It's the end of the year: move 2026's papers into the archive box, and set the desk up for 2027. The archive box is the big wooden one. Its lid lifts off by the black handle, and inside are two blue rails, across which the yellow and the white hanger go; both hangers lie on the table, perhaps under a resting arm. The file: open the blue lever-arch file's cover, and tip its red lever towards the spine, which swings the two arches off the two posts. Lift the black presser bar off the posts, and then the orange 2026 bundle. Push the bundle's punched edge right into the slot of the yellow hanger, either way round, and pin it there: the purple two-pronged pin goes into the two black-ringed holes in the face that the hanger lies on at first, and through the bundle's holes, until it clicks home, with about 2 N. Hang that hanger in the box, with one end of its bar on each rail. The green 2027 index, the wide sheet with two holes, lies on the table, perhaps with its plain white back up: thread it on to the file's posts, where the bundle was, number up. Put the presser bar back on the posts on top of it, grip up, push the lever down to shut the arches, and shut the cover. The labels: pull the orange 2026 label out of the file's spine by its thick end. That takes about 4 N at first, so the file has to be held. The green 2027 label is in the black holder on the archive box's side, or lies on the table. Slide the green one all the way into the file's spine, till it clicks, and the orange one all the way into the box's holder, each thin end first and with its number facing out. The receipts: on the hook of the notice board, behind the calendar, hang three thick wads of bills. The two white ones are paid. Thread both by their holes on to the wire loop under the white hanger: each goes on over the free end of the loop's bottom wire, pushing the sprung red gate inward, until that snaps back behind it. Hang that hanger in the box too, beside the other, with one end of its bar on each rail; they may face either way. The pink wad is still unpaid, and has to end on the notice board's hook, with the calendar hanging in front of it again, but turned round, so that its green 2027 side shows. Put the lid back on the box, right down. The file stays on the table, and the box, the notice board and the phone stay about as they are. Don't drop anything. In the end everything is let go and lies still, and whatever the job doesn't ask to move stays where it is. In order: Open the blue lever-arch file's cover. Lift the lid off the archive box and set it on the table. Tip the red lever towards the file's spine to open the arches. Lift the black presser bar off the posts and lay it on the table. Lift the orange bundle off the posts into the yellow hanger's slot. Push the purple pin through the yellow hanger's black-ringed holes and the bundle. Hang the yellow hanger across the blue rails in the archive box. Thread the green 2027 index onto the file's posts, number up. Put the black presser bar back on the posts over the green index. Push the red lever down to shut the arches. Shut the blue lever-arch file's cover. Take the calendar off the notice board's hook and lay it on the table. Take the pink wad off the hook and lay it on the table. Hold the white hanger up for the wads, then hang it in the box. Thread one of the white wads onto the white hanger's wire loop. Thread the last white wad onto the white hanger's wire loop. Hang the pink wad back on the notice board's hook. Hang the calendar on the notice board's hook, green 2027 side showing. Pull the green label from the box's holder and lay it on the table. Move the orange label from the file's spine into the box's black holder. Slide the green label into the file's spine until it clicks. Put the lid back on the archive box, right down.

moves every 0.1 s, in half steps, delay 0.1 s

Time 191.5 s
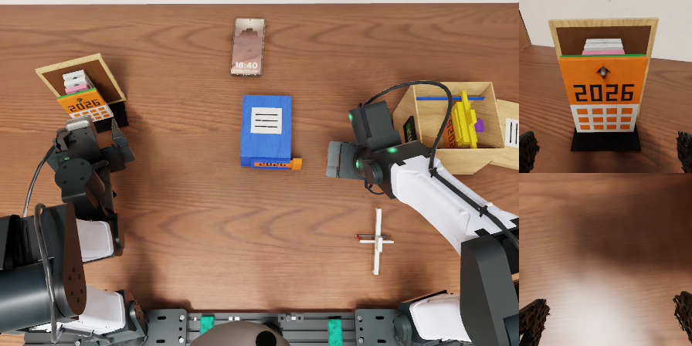C570 R549707331502592538600501491093 L417690344476523594597501524092

L488504526
L488498526
L488494524
L486492526505498497500
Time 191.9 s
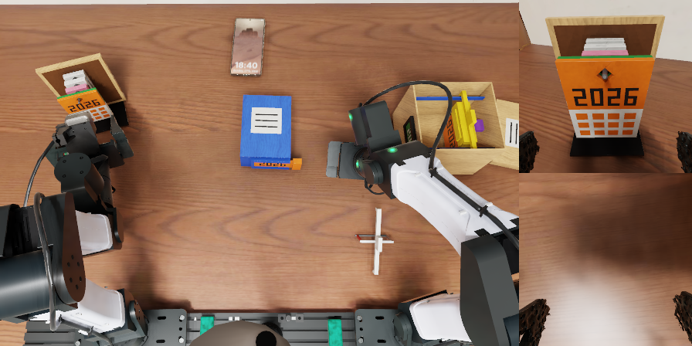C570 R549707331502592538600501491093 L416690347475523594597501525092

L486496524
L489500520
L493498517
L494502513
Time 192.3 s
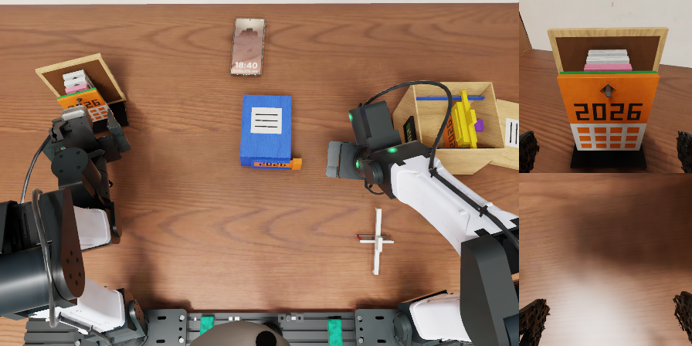C570 R549707331502592538600501491093 L415688349475521595597501525092

L494504511
L494504511
L494502511
L495502507
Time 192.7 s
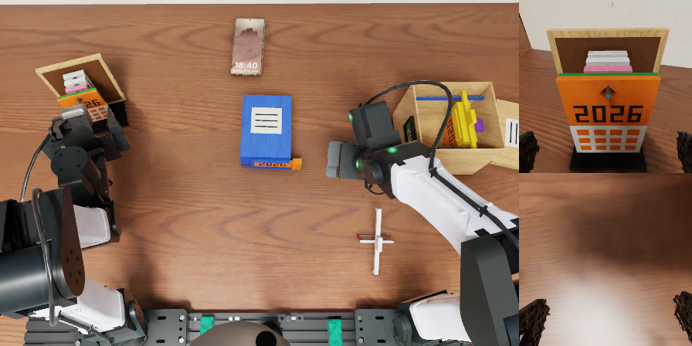C570 R549707331502592538600501491093 L414689350475521595597501525092

L497502504
hold
hold
hold
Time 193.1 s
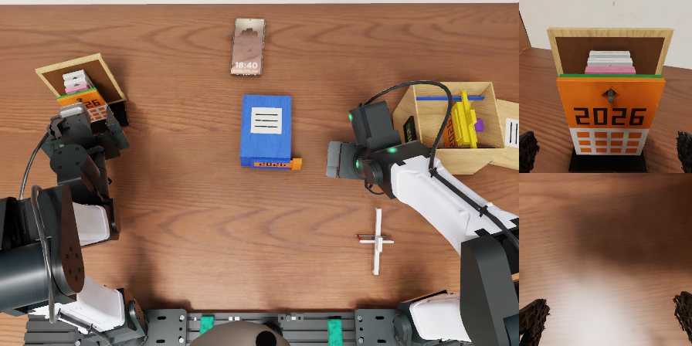C570 R549707331502592538600501491093 L414689350475521594597500526092

hold
L506506513498502502500
L512512526495504503500
L507512532497504506500
L501508529497502506500
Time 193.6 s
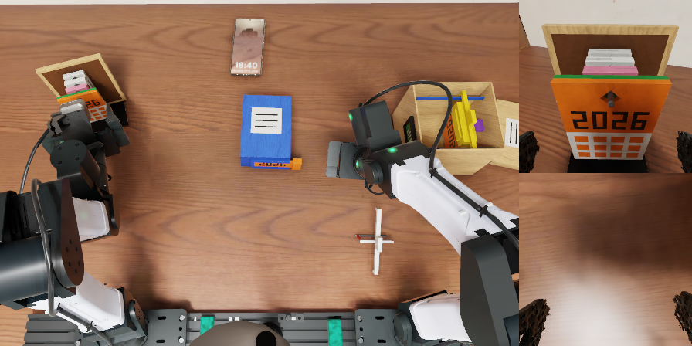C570 R549707331502592538600501491093 L413690353475523594597499526092

L503504519
L499498516
L496502513
L496504513499500506500
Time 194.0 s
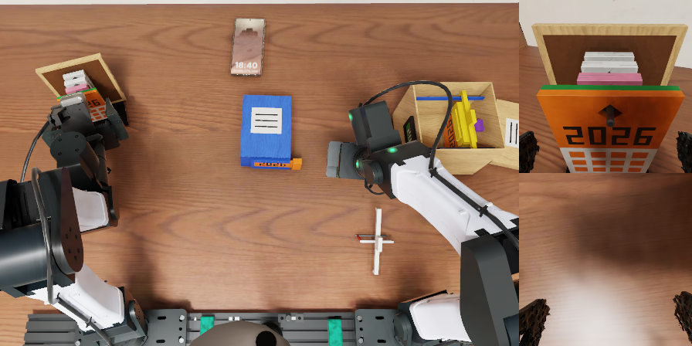C570 R549707331502592538600501491093 L413691356475523594597500526092

L498504514
L496504513
L496500512
L499496506502500502500
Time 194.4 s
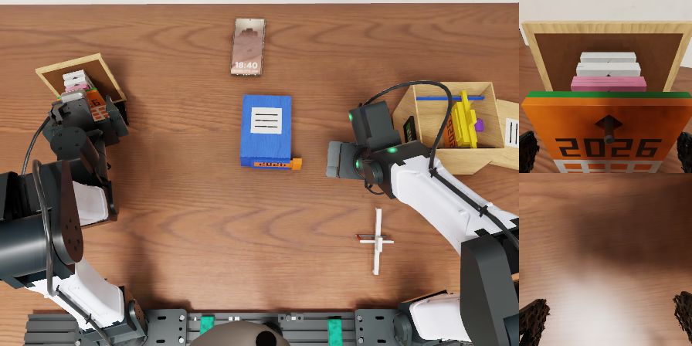C570 R549707331502592538600501491093 L412692359475523594597500526092

L500490502504498501500
L500490502
L500490502
L500490502
L500492500
L500492500
L500492500
L500494500
L502494500
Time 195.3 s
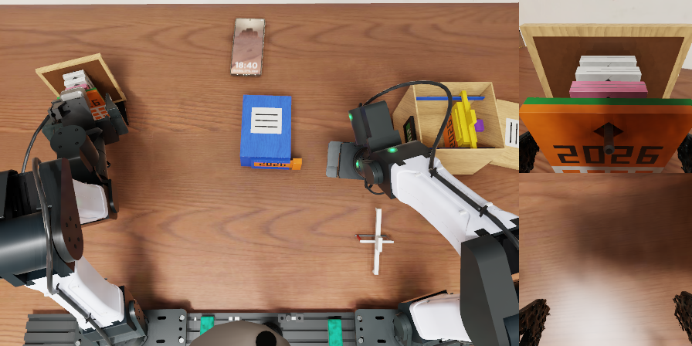C570 R549707331502592538600501491093 L412691359475523594597500526092

hold
hold
L500498500502500500460
L500498500502500500460
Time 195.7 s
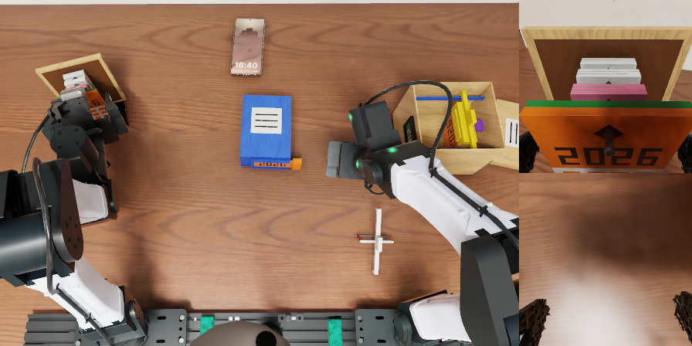C570 R549707331502592538600501491093 L412691359475522594597500526083

L500500498500500500460
L500502498498500500460
L500502498500500500460
hold
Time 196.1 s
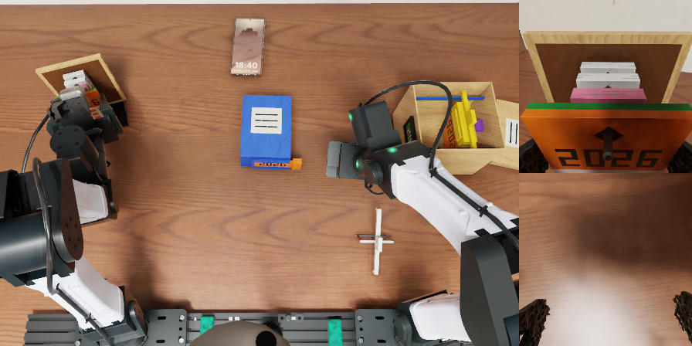C570 R549707331502592538600501491093 L412690360475521594597500526074

hold
L503500494
L508498491
L508498491
L504498488
L506496491
L506496491
L505496493
L505496493
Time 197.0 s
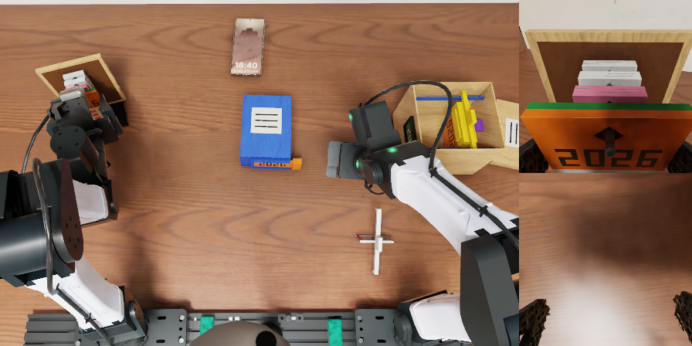C570 R549707331502592538600501491093 L412691359474521594596500526074

L505496495
L503498496
hold
hold
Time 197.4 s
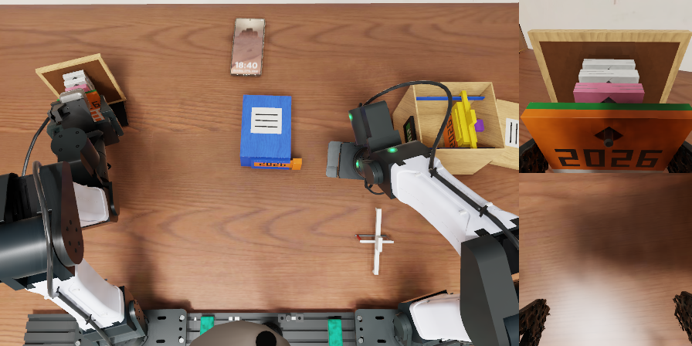C570 R549707331502592538600501491093 L412690358474521594596500526074

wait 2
R479478505499498506500 L507498493
R460454508498498514500 L513498484
R459448516501500516500 L513498484
R444434517502498523500 L511502482
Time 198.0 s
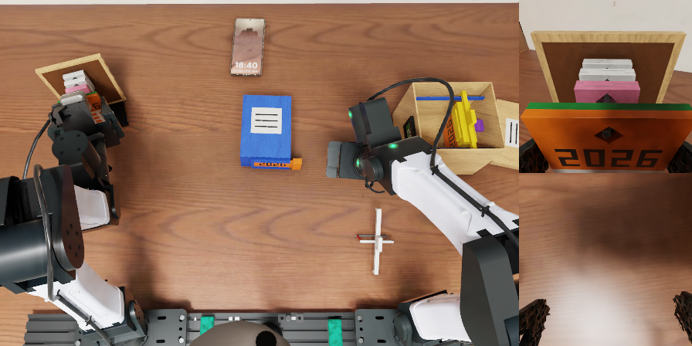C570 R548705330501594535600502491093 L413690357474521594596500527074

R435428503495496528500 L510504477
R427418502495494532500 L510504475
R418414505492494537500 L511504471
R413418498485494540500 L509500469
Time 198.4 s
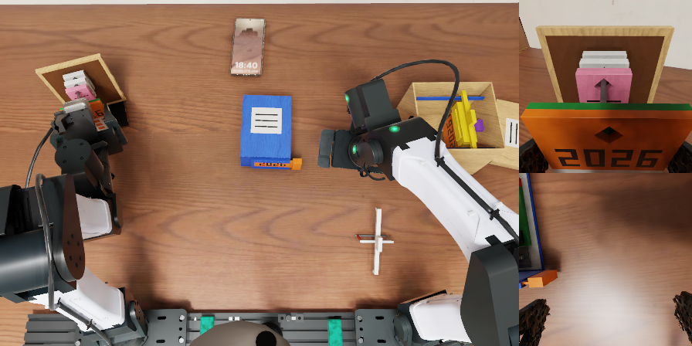C570 R540697330490595530599513492093 L415690353474521594597500526074

R421434497486496536500 L509500473
R421440497486496534500 L509500471
R424442492482494534500 L509500467
R424436494482494534500 L508502465
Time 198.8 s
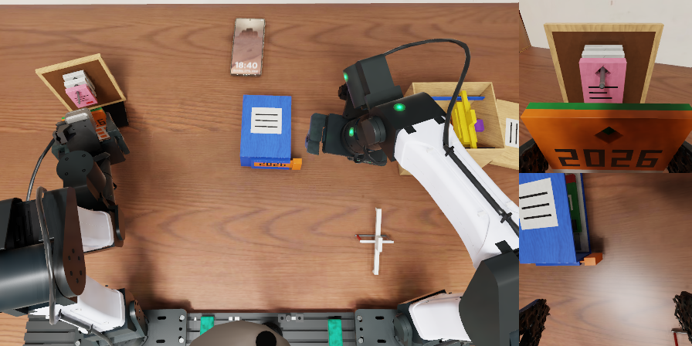C570 R531686329474594522596528491093 L417689347475521595597500526074

R422430495484494534500 L521488473503510507490
R420430493484494536500 L534476479508518515490
R422434491484494534500 L543470485509524520490
R413422488481494539500 L556462481510530528490
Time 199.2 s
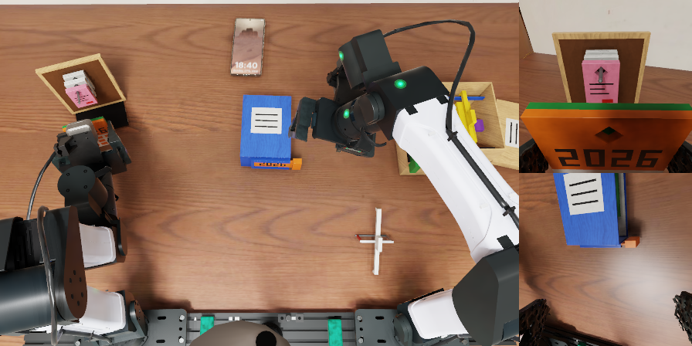C570 R521675329460590514590542491093 L419686342477516596597502523074

R403410484477492543500 L567452477513536535490
R405410486477492543500 L567450475515536535490
R409416485479494543500 L565460476511534534490
R419426485480494537500 L558470479507532532490
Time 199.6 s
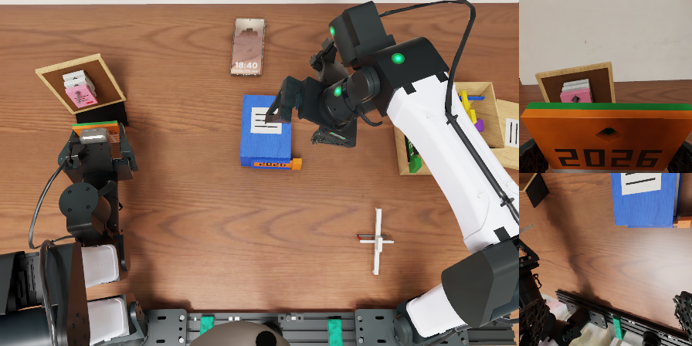C570 R510662328444582505582557488093 L428677338489504599599514510074

R414418480475494540500 L560464478509532534490
R408406481472492544500 L567458475512534536490
R400396481472490548500 L573444474518538537490
R396392481473490550500 L573436474520538540490
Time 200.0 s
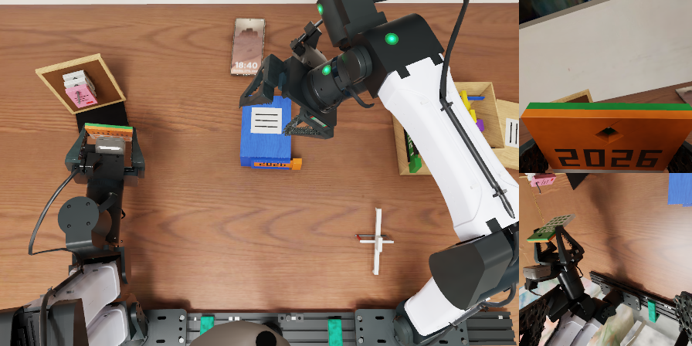C570 R498649327429570497570570484093 L436668334504495600596528498074

R397392475469490550500 L573428474522538540490
R401390474468490549500 L576416472525538543490
R431434474468492533500 L573414474526538541490
R461480475469494515500 L574410472528536541490
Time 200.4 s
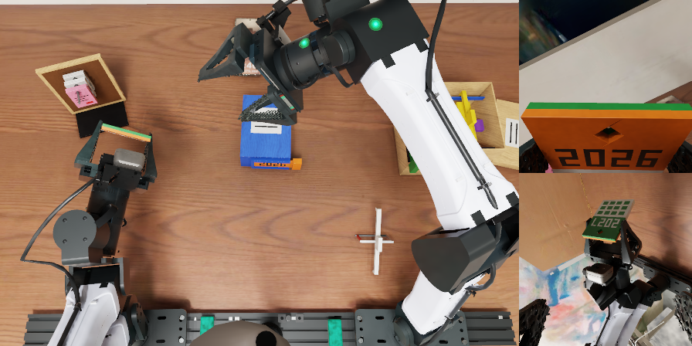C570 R483633326414550489552583480093 L447658328522487597588545485074

R478506484477496504500 L556434481521528532490
R486500488489496502500 L556438479521528532490
R489490482498498502500 L558436477521530534490
R488488484 L548444482518524527490
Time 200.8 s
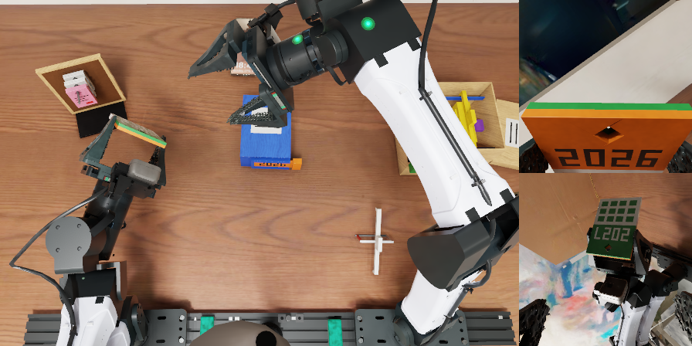C570 R481632325413546485549583473093 L455649323538482591578559479074

R483492481 L551436476522526528490
R479494480501496504500 L553438476519526530490
R481498481 L546442477518524525490
R485496481 L544442479520522526490
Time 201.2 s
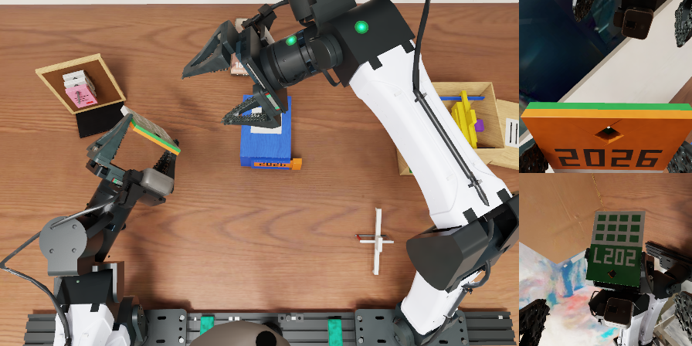C570 R479633325412545485548584473093 L462642320551480584568570475074

R489492482502498502500 L540450480516520523490
R488490484 L537452482517520521490
R491492482504498503500 L533452483517518519490
R492490485 L527462486514514516490
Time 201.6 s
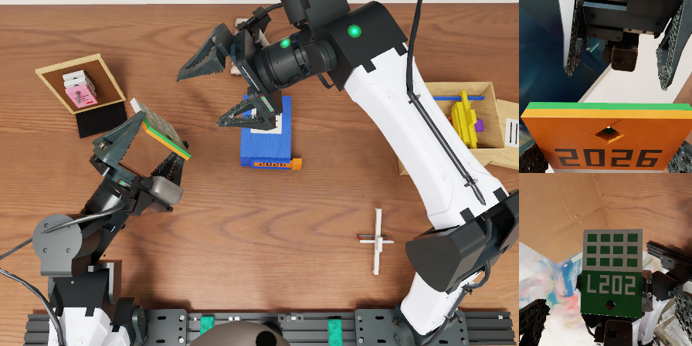C570 R477633324412545484547584474093 L467636316560480577558577475074

R495490483 L524468490510512516490
R497490483 L524472492508510513490
R497490483 L524470492510510514490
R497490483 L521470493510510514490
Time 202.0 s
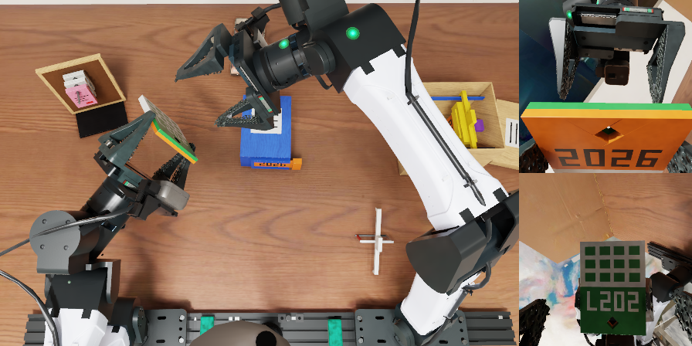C570 R476633324412544484547584474093 L471634315565482574553581474074

R498488486 L519470493510510514490
R499494492 L517472495508510511490
L515476496507508509490
L510482500505506507490
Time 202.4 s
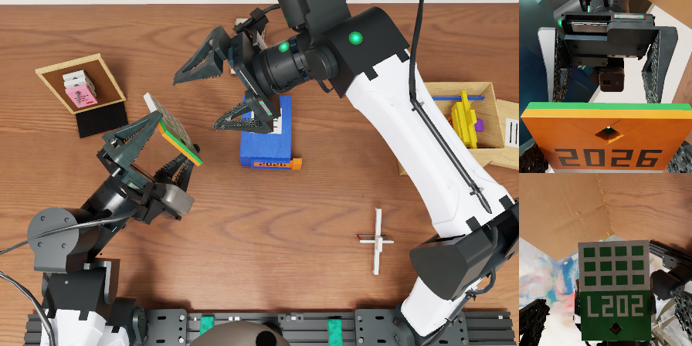C570 R476632322412544484547585476093 L473632313568483571548584475074

L508484501503504505490
L506484503
L506484503
L504488503
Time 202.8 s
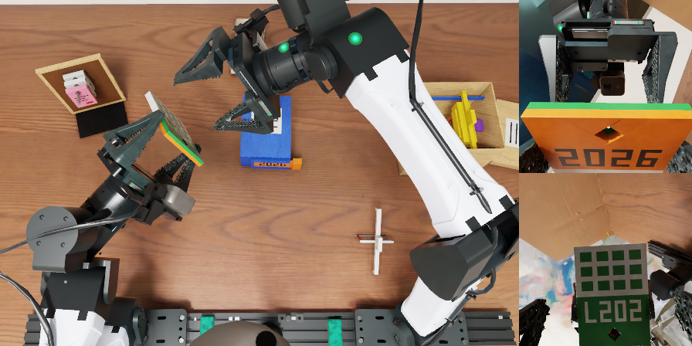C570 R476632322412544485547585475093 L473631313569483570546585475074

L504496503
hold
hold
hold
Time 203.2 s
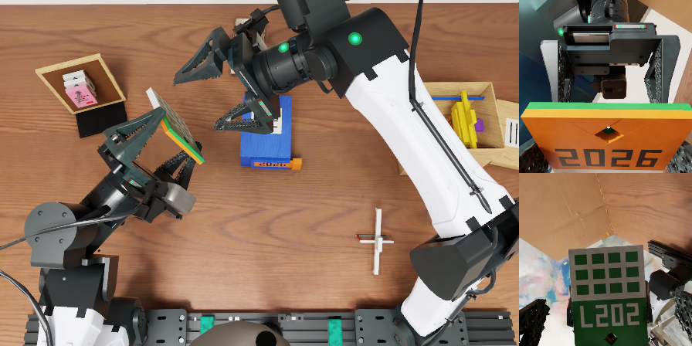C570 R476632322412544484547585475093 L474630314570483569545586475074

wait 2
R485518506498500498500
R472534510499500496500
R474536510495500493500
R474538508493502493500
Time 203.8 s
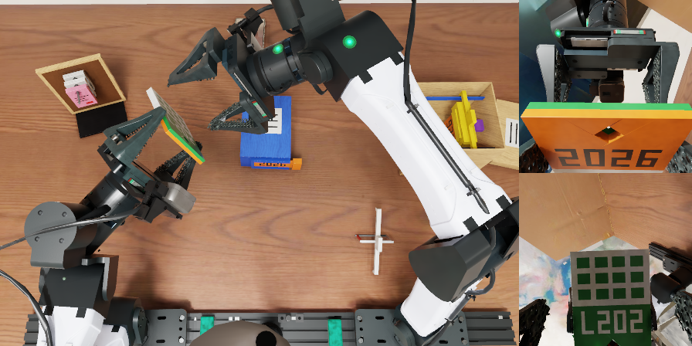C570 R474632322411544485546586478093 L474630314570483569545586475074

R470538509495502495500
R471534505495502495500
R475534504491502494500
R479530507490502496500
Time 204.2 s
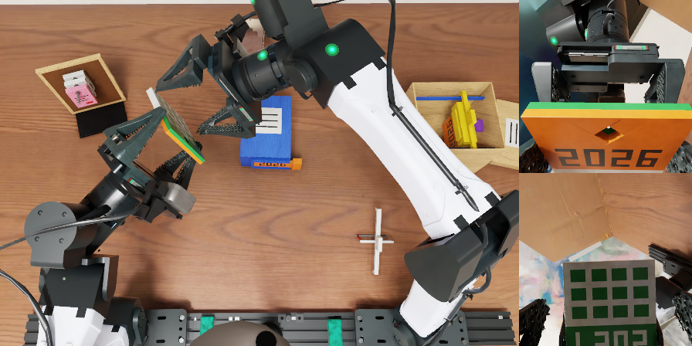C570 R470635321412544484547586478093 L474630314570483569545586475074

R481532507492500497500
R489518502494500497500
R496502497498500500500
R500502502
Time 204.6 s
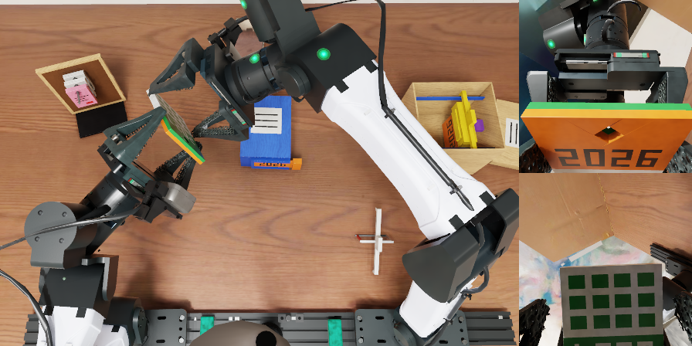C570 R468635321412544484547586478093 L474630314570483569545586475074

hold
hold
hold
R500502502498502498460
R500502502498502500460
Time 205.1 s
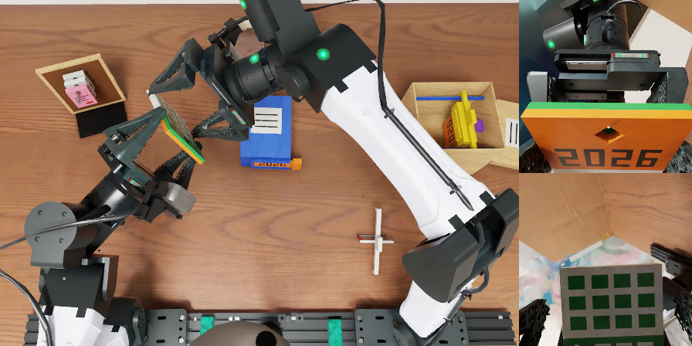C570 R467635321412544484547585477083 L474630314570483569545586475074

R500502502500502500460
R500502500500500500460
R500500500500500500460
hold
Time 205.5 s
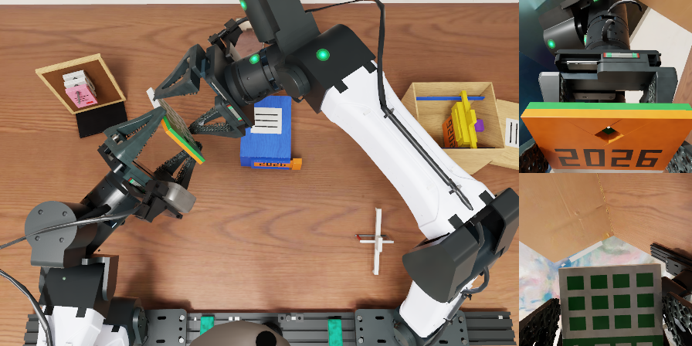C570 R468636321412544484547585477073 L474630314570484569545586475074

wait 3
L500498500500500500518
L500498500500500500518
L500498500500500500516
hold
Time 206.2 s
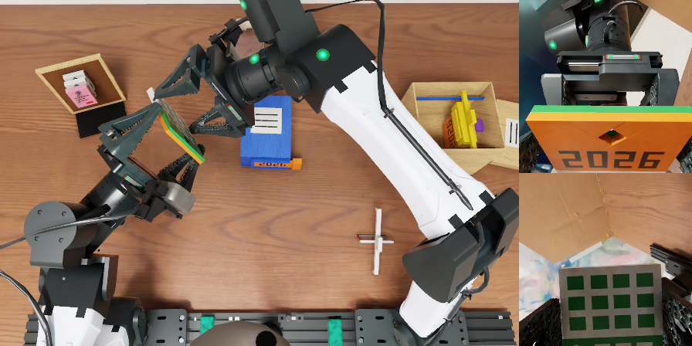C570 R468636321412544484547585477073 L474630314570483569545586475090

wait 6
L487520496494498499500
L473538493488496496500
L468538485488498496500
L469544481488498496500
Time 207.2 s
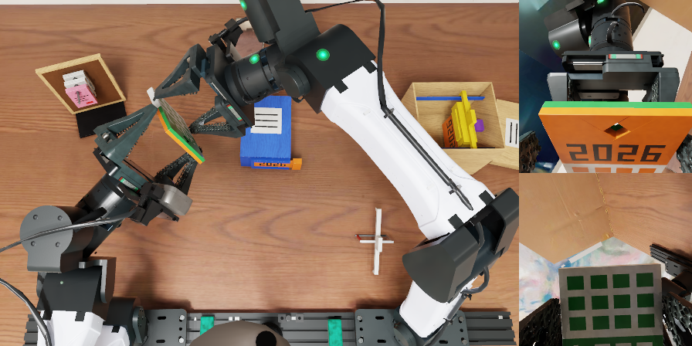C570 R468636321412544484547585477073 L472630313569483570546585476090

L470536473490502496500
L469532468494502497500
L471534469492504499500
L475534467492506499500
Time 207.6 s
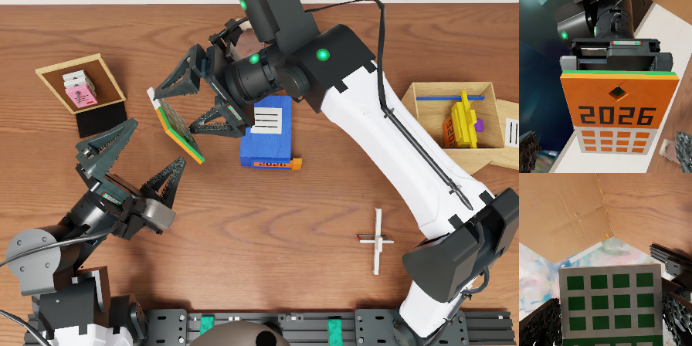C570 R468636321412544484547585477073 L466631309567482572547585477090

L470506483492500499500
L466482496492492499500
L463458506494486499500
L454438511498478500500
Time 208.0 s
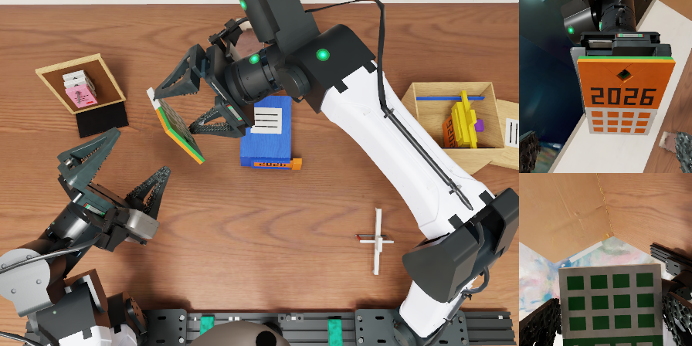C570 R468636321412544484547585477073 L461630306565483574547585478090

L445438515500474500500
L453456515498478500500
R496516497502492498490 L455454513498478500500
R491534494504484499490 L454446511500476500500
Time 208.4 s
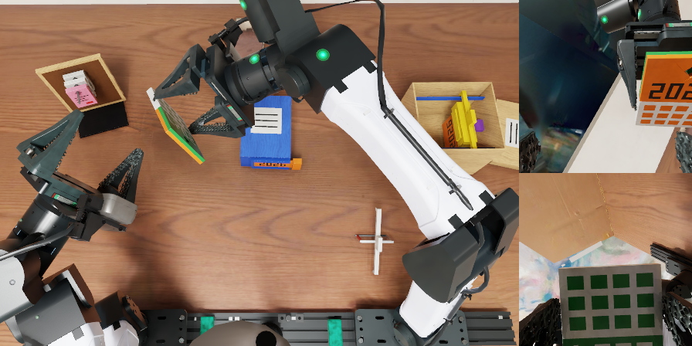C570 R468636321412544484547585477073 L454619308556483581549586484090

R491536494506482501490 L460450508502478500500
R484538499518476503490 L475474506502486500500
R484538497530470505490 L483496507500492500500
R479544494539464507490 L483504507498492498500
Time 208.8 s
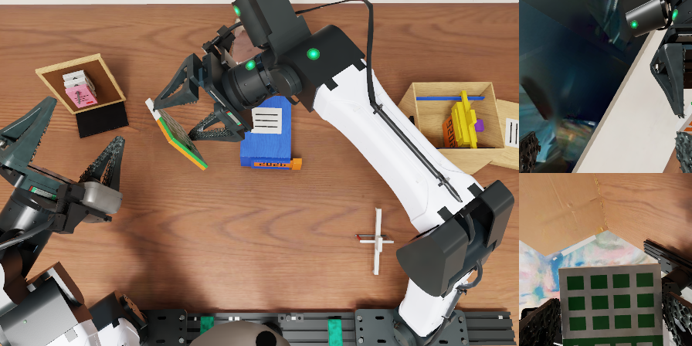C570 R467640319414545477549586484073 L451612308550483585549587488090

R478548496545460509490 L485504508498492498500
R480558499548460506490 L487502506498492500500
R481568503548460502490 L487502506500494500500
R482572501550458502490 L487498504502494500500
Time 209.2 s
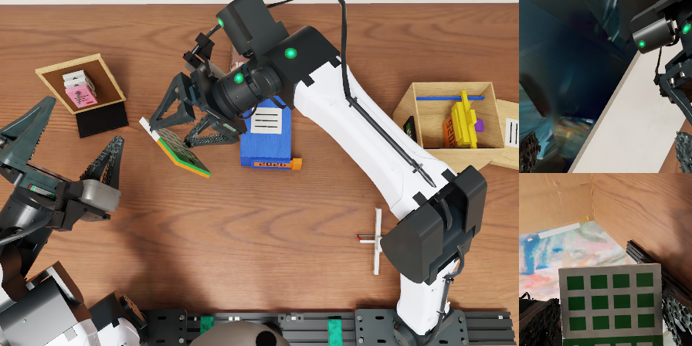C570 R464648318418548470548587508073 L450612308550484585550586487090

R482574501550458502490 L489500504
R484574501550458504490 L493504503
R484572501550458504490 L495504503
R484572499548458504490 L498502502
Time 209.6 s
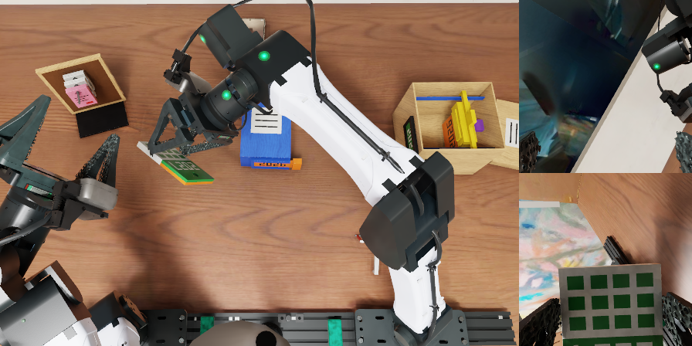C570 R461658316424554463542584535073 L449612309548483586549586489090

R484574499548456502490 L498504502
R486576500546456502490 L498504502
R486578502546458502490 L500504502
R488578500546458502490 L500504502
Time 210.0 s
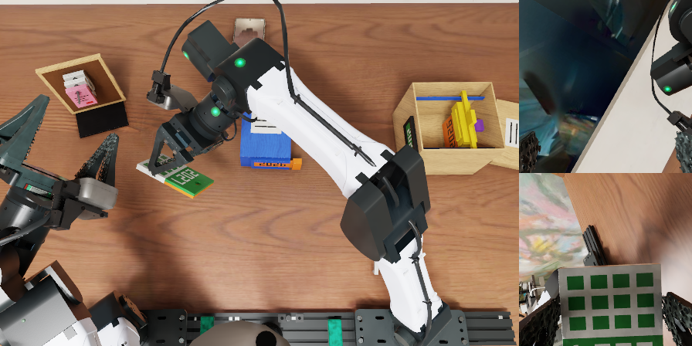C570 R458668314432560459531575559073 L449612309548483586549586490090

R488578500545458499490 L500504502
R486576502546458502490 L500504502
R483578505546458502490 L500504500
R490588500543458499490 L500504500
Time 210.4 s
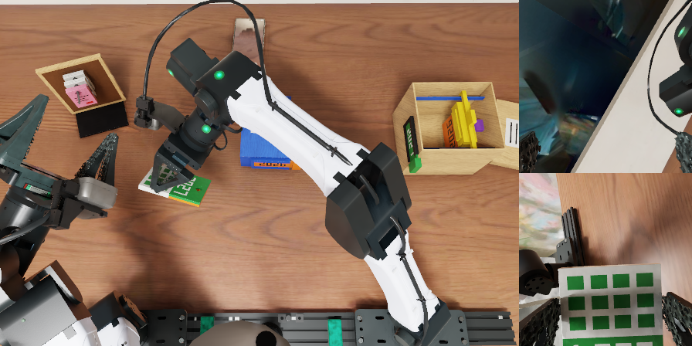C570 R455677312440568458515561578073 L448612309547483586550586490090

R497598495537458494490 L502504500
R503582496528468492490 L502504500
R502580498529468495490
R498580498533466495490
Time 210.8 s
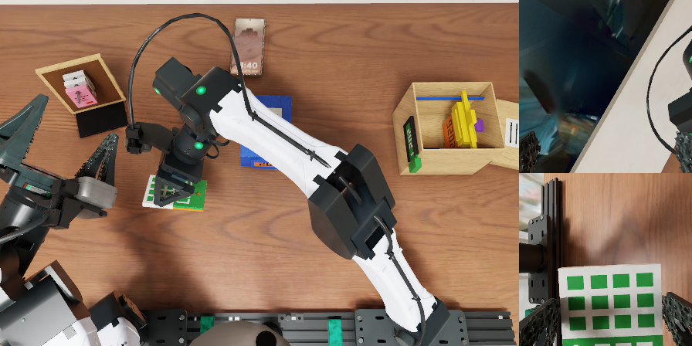C570 R453687310447575460499547588073 L448612309547483586550586490090

R499590494536462494490
R500600490536460492490
R501604492536458490490
R503602494536458490490
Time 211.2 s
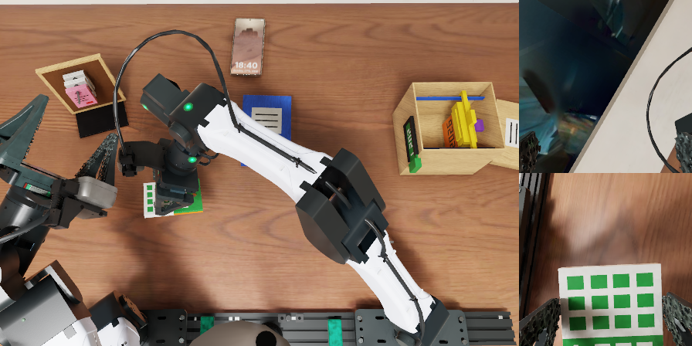C570 R450695308452580465481530593073 L448612309547483587550586489090

R505602495538458492490
R507596495536460492490
R513580496526472488490
R512572498522476487490
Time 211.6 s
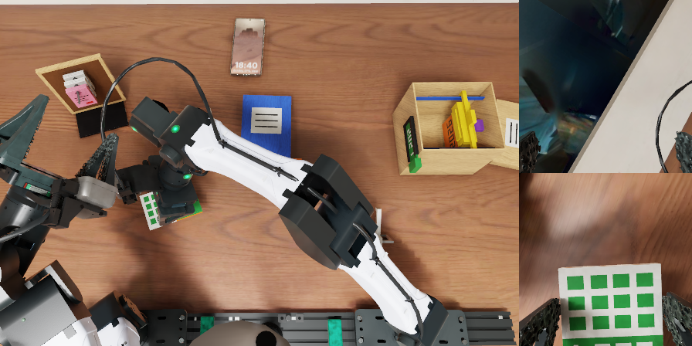C570 R448705306458586471462512592073 L448612309547483587550586489090

R512568502520482489490
R512568500518484489490
R514566498514486488490
R516558499510488487490
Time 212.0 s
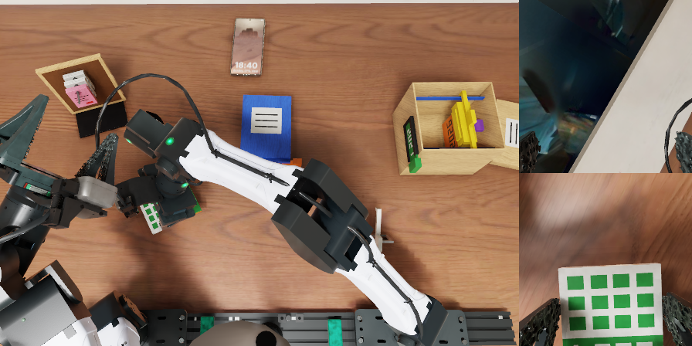C570 R447710306461589476453503588073 L448612309547483587550586489090

R516556501508492489490
R515556505506496491490
R516552503502498490490
R516550501501500492490
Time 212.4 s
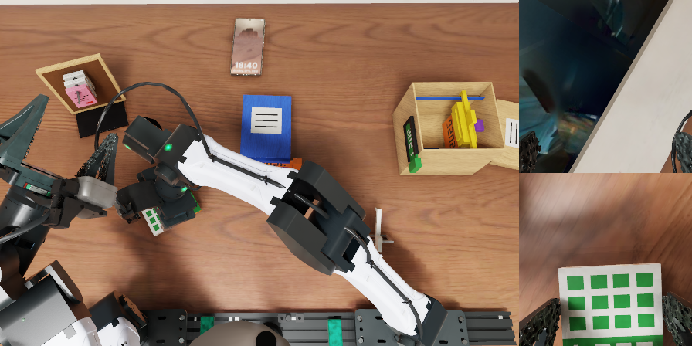C570 R446713306462590478450499586073 L448612309547483587550586489090

R514550502501500494490
R516544501501500492490
R516536501502500490490
R516534501500500490490
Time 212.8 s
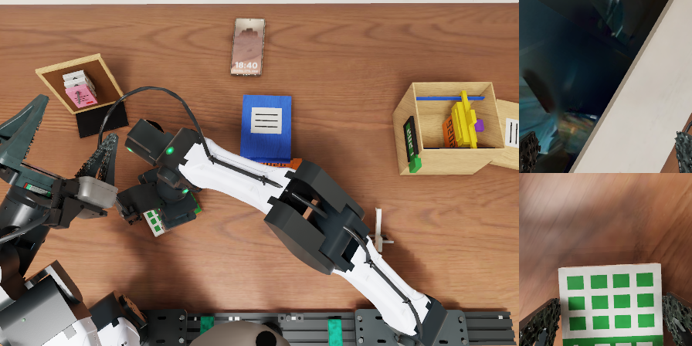C570 R446715306461590479450498586073 L448612309547483587550586489090

R516534501499500492490
R514534500499500492490
R514534500499500492490
R514530500501500492490
R512522500501500494490
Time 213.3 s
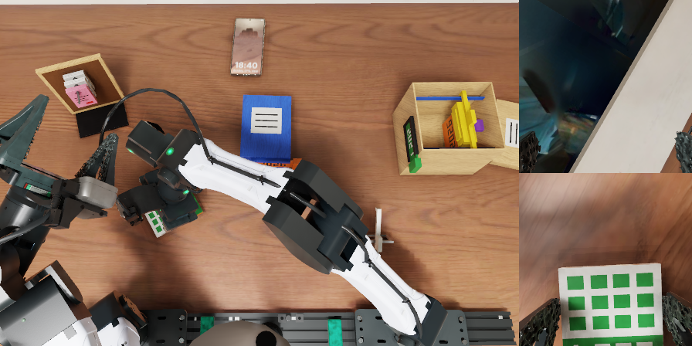C570 R447717306463590479449499586073 L448612309547483587550586490090

R506510503
hold
hold
hold
